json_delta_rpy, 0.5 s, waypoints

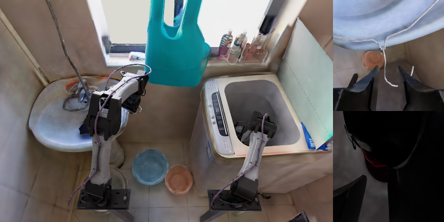R 382 -426 477, 49 -3 -87, -10 -99 -2, 77. L 431 200 822, 16 45 -88, 97 -23 6, 29. Camera -160 24 1664, 57 -1 -82, 1 -100 1

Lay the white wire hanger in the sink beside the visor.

{"right": {"position": {"x": 25.5, "y": -10.1, "z": 16.1}, "rotation": {"roll": -1.7, "pitch": -4.6, "yaw": 0.2}, "grip": 0.99}, "left": {"position": {"x": -1.9, "y": -1.5, "z": -21.8}, "rotation": {"roll": -0.1, "pitch": -0.3, "yaw": 0.9}, "grip": 0.33}}
